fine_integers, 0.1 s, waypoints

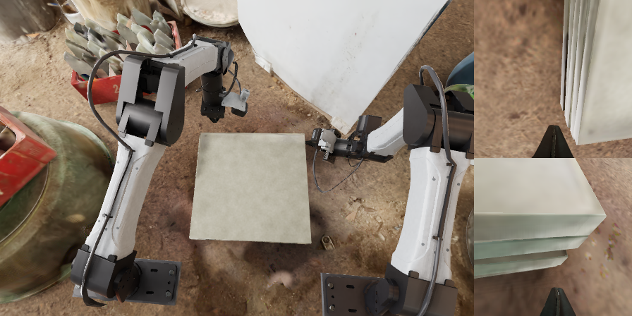R 431 -180 26, 36 78 -52, 92 -21 32, 0. L 459 132 108, -14 5 -99, -99 -5 14, 0. Camera 53 11 776, 38 6 -92, 7 -100 -3
43116,-17995,2588,-17793,-17033,-12859,0,45926,13216,10795,22170,-21241,-2077,0

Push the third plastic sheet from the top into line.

43155,-18512,2715,-17949,-17070,-12907,0,45896,13280,10700,22169,-21241,-2076,0
